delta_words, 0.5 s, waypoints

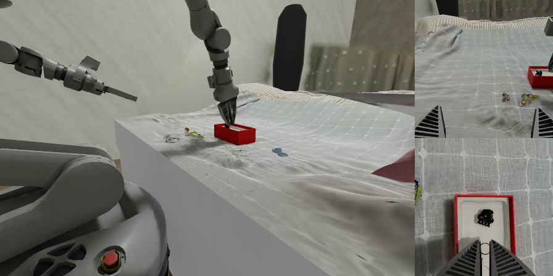R 100 146 872, 20 94 27, 84 -31 45, 12. L -336 41 893, 76 38 53, 56 4 -82, 119. Camera 221, 0 24 97, 100 0 0

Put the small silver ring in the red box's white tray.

R right 1 down 19 away 4 tipright 1 open 11
